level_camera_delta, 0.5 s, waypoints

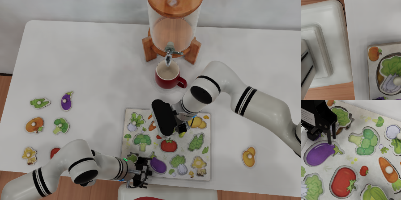R 36 796 151, -19 98 -7, -33 1 94, 13. L -50 820 -7, 39 92 -7, 18 -1 98, 0. Camera 836, -5 96 28, 100 5 0

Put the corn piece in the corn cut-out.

R500510502500501500487 L499502499500501501500
